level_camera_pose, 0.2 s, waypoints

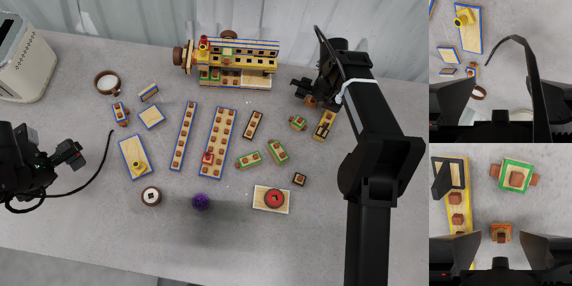R 298 712 415, 10 97 21, -90 -1 44, 52. L -319 577 173, 5 91 40, -84 25 -48, 70. Camera 757, 0 93 37, 100 0 0
R574678354510597521410499544052 L420644293505591540416525452070

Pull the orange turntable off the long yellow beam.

R575677355511597522410500544053 L420644293505592540416525452070
